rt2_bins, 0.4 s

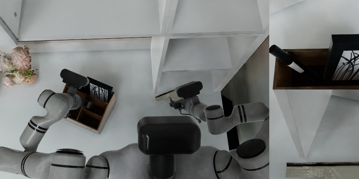R 306 -132 47, 46 19 -86, 35 -94 -2, 56. L 300 257 102, 30 -15 -94, -44 -90 0, 3. Camera -54 71 1219, 33 -1 -94, -4 -100 0

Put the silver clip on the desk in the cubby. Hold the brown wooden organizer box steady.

0 177 102 114 140 91 132 198 138 141 121 129 129 101 255
